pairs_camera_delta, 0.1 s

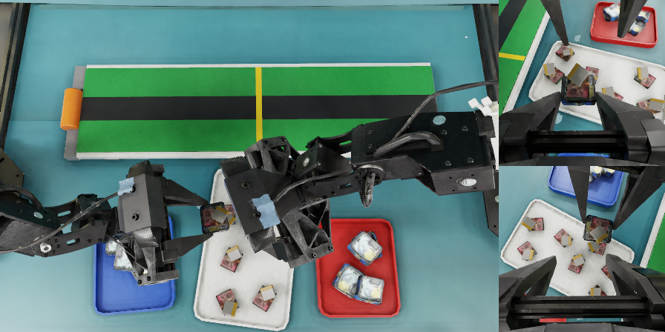R 4 71 557, -54 39 74, -36 -91 21, 57. L -66 76 595, 80 2 60, 19 94 -29, 42. Camera 685, 0 -28 -96

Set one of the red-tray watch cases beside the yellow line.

R: position x=+35 y=+10 z=+3 rotation rx=-0.1 ry=-5.2 rz=-7.2 grip=+1 | L: position x=+2 y=-19 z=+9 rotation rx=+0.0 ry=-0.1 rz=+1.1 grip=-42
